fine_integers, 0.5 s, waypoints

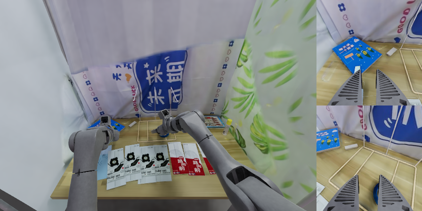R 686 36 46, 58 41 -70, 57 -82 -1, 57. L 616 302 75, 72 17 -67, 22 -97 -1, 41. Base. Camera 47 23 650, 84 0 -54, 0 -100 0
68563,3631,4627,-25767,-8103,-10694,5744,61568,30203,7540,-27706,-3085,-12274,4117,0,0,0

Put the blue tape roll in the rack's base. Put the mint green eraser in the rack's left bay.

68392,4102,2628,-25724,-8117,-10659,8278,58399,34078,7976,-27432,-3296,-12560,4464,-16,5,-3
